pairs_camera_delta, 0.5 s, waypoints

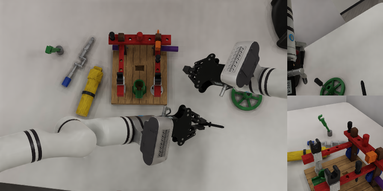R 106 -61 965, -70 -16 69, 44 -86 25, 0. L 132 67 953, 82 -2 57, -17 94 29, 11. Camera 1018, 0 -28 -96

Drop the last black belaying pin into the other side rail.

R: position x=+0 y=+0 z=+0 | L: position x=-76 y=-40 z=-27 rotation rx=+30.0 ry=-3.9 rz=+17.9 grip=-11
